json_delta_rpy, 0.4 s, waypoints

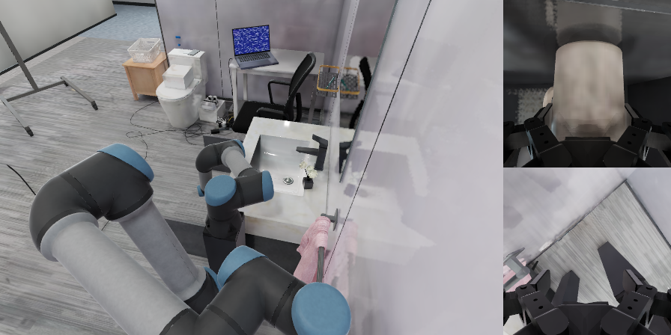R 324 -245 878, -1 0 -100, -64 -77 1, 85. L 21 866 75, 92 17 -35, -18 98 1, 76. Camera 269 -397 1557, -16 70 -69, 97 23 0

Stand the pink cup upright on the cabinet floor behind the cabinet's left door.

{"right": {"position": {"x": 0.0, "y": 0.0, "z": -0.1}}, "left": {"position": {"x": 0.5, "y": -0.6, "z": -1.4}, "rotation": {"roll": -0.1, "pitch": 0.0, "yaw": 0.0}, "grip": 1.00}}
